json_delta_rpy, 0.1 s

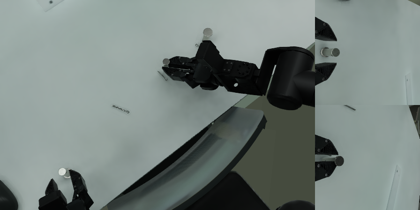R 489 -206 52, 71 41 -57, 50 -87 0, 13. L 402 194 85, 75 -13 -64, -17 -99 0, 45. Camera 223 40 1002, 20 -15 -97, -61 -79 0

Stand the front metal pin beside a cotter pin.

{"right": {"position": {"x": -0.4, "y": -0.3, "z": -2.6}, "grip": 0.00}, "left": {"position": {"x": 6.4, "y": -1.4, "z": -4.5}, "rotation": {"roll": 0.0, "pitch": -0.2, "yaw": 0.0}, "grip": 0.43}}
